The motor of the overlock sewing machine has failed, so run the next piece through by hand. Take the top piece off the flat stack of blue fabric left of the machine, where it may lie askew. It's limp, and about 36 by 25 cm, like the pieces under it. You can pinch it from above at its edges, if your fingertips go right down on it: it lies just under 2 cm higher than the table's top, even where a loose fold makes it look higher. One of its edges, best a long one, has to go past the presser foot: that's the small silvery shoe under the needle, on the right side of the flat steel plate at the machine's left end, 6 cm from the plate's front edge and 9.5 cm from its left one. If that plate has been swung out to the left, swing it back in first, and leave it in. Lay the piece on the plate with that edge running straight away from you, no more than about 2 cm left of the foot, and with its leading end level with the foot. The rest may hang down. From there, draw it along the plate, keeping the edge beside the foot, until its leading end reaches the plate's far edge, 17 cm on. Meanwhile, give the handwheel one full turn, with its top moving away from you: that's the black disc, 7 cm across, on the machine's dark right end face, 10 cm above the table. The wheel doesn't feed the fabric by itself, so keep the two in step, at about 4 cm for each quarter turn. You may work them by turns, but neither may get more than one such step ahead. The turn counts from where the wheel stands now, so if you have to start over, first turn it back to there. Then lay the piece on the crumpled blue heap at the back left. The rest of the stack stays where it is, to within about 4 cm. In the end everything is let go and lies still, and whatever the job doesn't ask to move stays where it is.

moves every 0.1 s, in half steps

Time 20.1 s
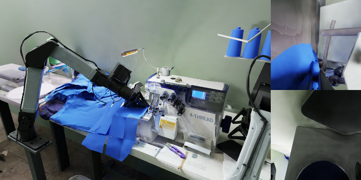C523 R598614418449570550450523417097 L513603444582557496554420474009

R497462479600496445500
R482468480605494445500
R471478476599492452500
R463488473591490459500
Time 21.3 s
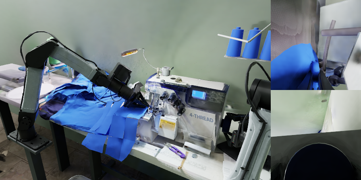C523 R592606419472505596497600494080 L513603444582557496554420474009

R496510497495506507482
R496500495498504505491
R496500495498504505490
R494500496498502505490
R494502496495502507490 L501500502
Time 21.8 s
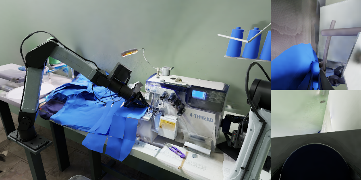C523 R592607419473506596496600492072 L513603444582557496554420474009

R494502496491502509490
R494502496472502520490 L503500507500498500492
R496502497456500528490 L507500510
R496500497440500537490 L509500518500496500492
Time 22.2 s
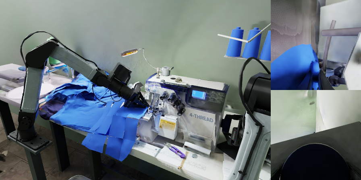C523 R592608419474522594484595473072 L513603444582557496554420474009

R496500495432498544490 L512498525
R496500497427498546490 L511498532500494500492
R496500497425498547490 L510498540500494500492
R496500497426498549490 L509500542500492500492
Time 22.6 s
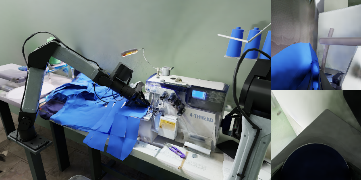C523 R592609418464556574461563433072 L515603446582557496554420475009

R495500498429498550490 L507500543501492502492
R495500498427498551490 L509500547503492501492
R496500500425500552490 L511500555503490501492
R496498500435500545490 L512502557504490500492
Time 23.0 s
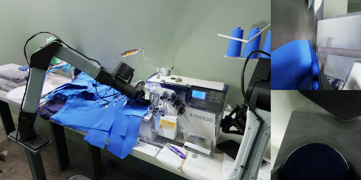C523 R591610418445572543450513415072 L517603449582557496554420476009

R498498501446502539490 L508504549504490500492
R499500503466502525490 L503504539503492501492
R500500504480502518490 L502502532503492501492
R500500504492502511517 L499502531503492501492
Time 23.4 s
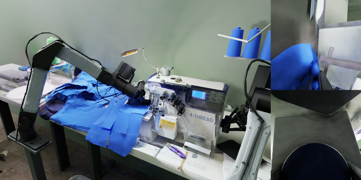C523 R591610417437572529450490414072 L517603451582557497555420476009

R500500504495502509517 L499500531503492501492
R503500505498502505511 L499500529503492501492
R504500509 L500500529503492501492
R504500509 L499500525503494501492
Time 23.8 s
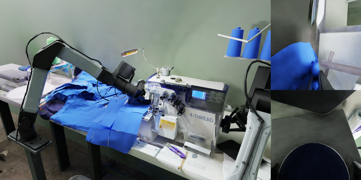C523 R591610417435571527449486415087 L518603453582557498555420476009

R503500507 L500502518
R511498499507500501511 L498502510
R520496495512500497511 L500502504
R526496490532498484506
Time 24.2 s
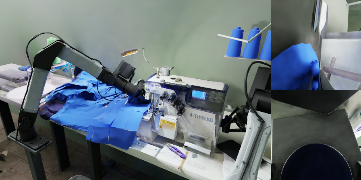C523 R592611418436571529449489415097 L517603455582557500556420477009

R536498483549498472500
R527484474571498459500
R518464478592496447500
R499456480605494441500
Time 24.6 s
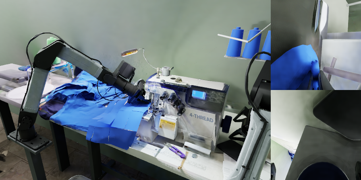C523 R600613418456566561452540422097 L517603455582557500556420477009

R484462481609492441500
R474476477603492446500
R466488472594492455500
R462496472572492470500
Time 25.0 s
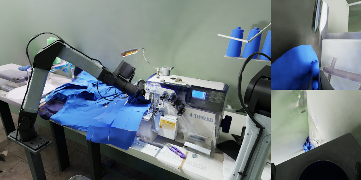C523 R600606419475527593487594469097 L517603455582557500556420477009

R458508473552492484500
R457526485529494500500
R454532493515498508500
R456520501504500509500
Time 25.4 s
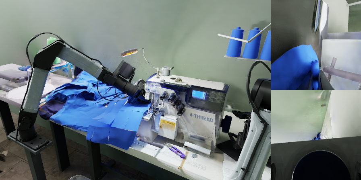C523 R596605418474507596498600493097 L517603455582557500556420477009

R459516506498502510500
R477510502496504506500
R492508497497506504500
R499510494496508502500
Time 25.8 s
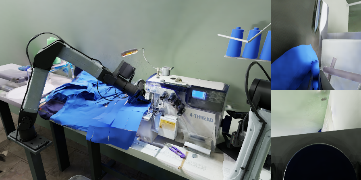C523 R591606419471505596495600493097 L517603455582557500556420477009

R498510492498506501500
R498510492498506501500
R497510493498506501500
R497508495
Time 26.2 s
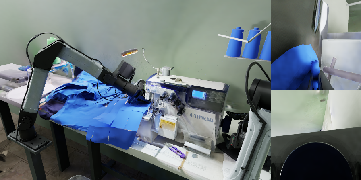C523 R591607419473506596494599492097 L517603455582557500556420477009

hold
hold
hold
R500498500500500500465
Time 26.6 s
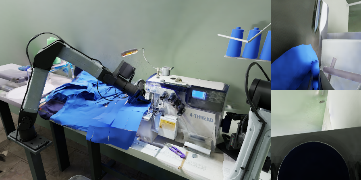C523 R591608418474506596494599492089 L517603455582557500556420477009

R500498500500498500465
R498498501500498500482
R499500498498498501491
R500500500498500501490
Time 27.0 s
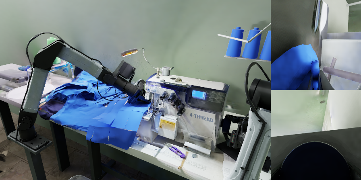C523 R591607419474506596494600492072 L517603455582557500556420477009

R500500500500500500490
R500500500496500502490
R500500500492500506490
R500498500476500514490 L503500505
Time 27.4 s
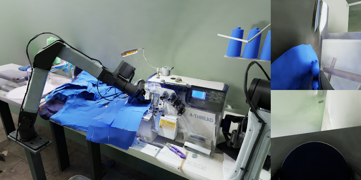C523 R591607419474508596493599490072 L517603455582557500556420477009

R500500500460500523490 L505500511500498500492
R500500500442500532490 L510500517
R500502500432500539490 L511502519
R500502500429500541490 L512502521
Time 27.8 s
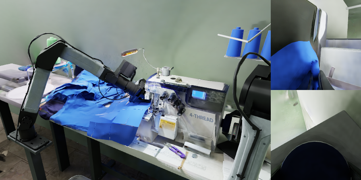C523 R591608419468540586470582451072 L519603458582557501556420477009

R502502499427500542490 L511504519500502500492
R502502499427500542490 L510504517
R500502500428498544490 L511504515498506501492
R498502501426498544490 L513504514498506501492
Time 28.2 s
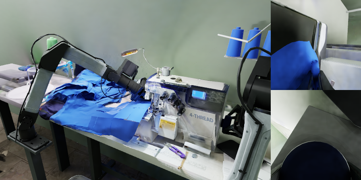C523 R591609418454566559452538421072 L521603462582557502556420477009

R500504500426500544490 L515504513498508501492
R500504500437500539490 L513504509500508500492
R503504501445500533490 L510504506500506500492
R503504501464500522490 L506504499
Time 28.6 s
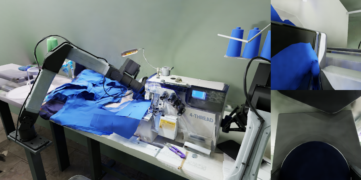C523 R591609417437571532449493414072 L523603465582557501556421477009

R504504503481500511490 L505504496
R504504503493500503490 L503502492
R504504503 L503502492
R504504503 L503500492
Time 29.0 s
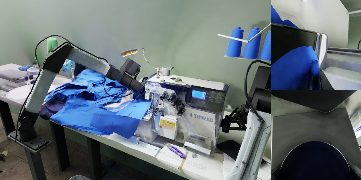C523 R591609417435570529449488415072 L523603466582558501556421477009

R504504503 L503500492
R504504503 L503500492
R504504503 L501500493
R504504503 L501500493
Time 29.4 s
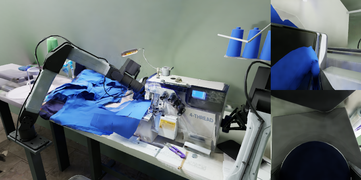C523 R590609417434570528449486415072 L523603466582558500556421476009

R504504503 L501500493
R504504503 L501500493
R504504503 L502500495
R504504503 L500500496
R504504503 L500500496
R501504502
R501504502
hold
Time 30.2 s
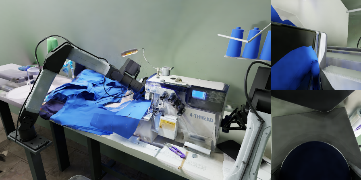C523 R590609417434570528449486415072 L523603465582557499556420476009

R500502500500500500522 L501498502
R500502500500500500523 L501496506
R500500500500500500515 L500482527
R500494500 L497470548503500501492
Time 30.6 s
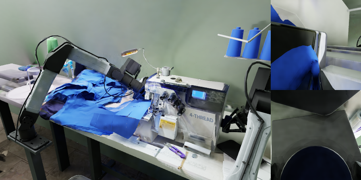C523 R591611417434570527449485415093 L523603466581559498557421476009

R498492501 L489452574507496501492
R498492501 L482438593511494499492
R504492498 L471418605518490500492
R509492496 L462404607524488500492
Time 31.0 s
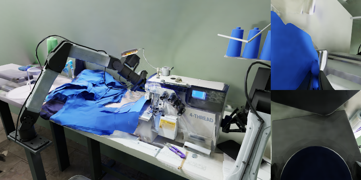C523 R591611417434570527449485415093 L519597478577563501562425477009

R524486486511500495500 L447388612535484503492
R542478476516500492500 L434378621543478506492
R553462459524502484505 L419368632554474507492
R555446447531500476505 L406362641562472508492
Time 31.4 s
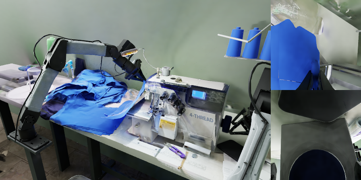C523 R597610414437571532448492415096 L510588494571569514570434473009

R542414435537500462500 L393370642562476510492
R533392426541500451500 L386374641562482510492
R520386426539500448500 L378384643561486511492
R513396430536500450500 L368394641560490514492
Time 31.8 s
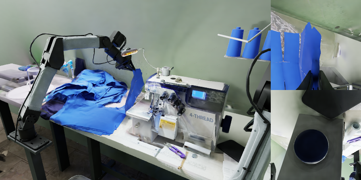C523 R604594404456575550449524418097 L494579516564569535577447465009

R503434450523500465500 L361404640558492514492
R497464466512500479500 L357406637557494517492
R495490480503500492500 L358410630553496519492
R497498484 L363414626552498521492
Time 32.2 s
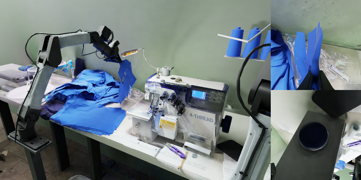C523 R604588400465575555452536420097 L475574536557566549581460458009

R498496486 L368444623548500526492
R497494488 L373480623542500531492
R497494488 L375520622536500534492
R497494488 L375538622534500535492
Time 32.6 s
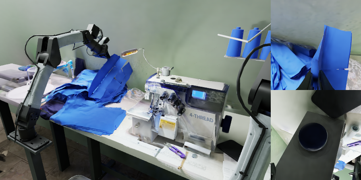C523 R604588399465576555452536420097 L452573558547563562586482453009

R497494488 L379542618535502532492
R497494493 L382548610533502531492
R498496496 L398556593527502529492
L409564579521502530492
